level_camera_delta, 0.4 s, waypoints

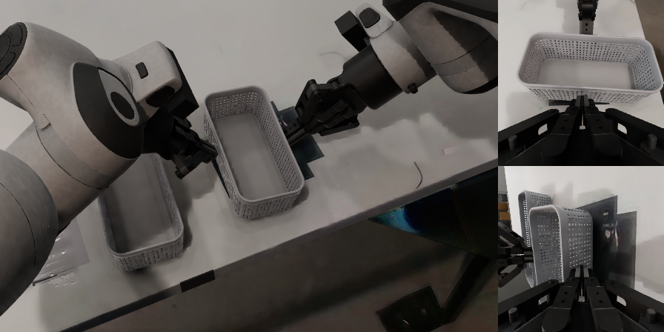R 61 814 586, -77 58 -27, 54 82 19, 1. L -61 797 544, 54 82 21, 38 -1 -93, 1. Camera 859, 0 84 55, 100 0 0

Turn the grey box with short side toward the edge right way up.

R496502493500496499499 L507510495499503500499
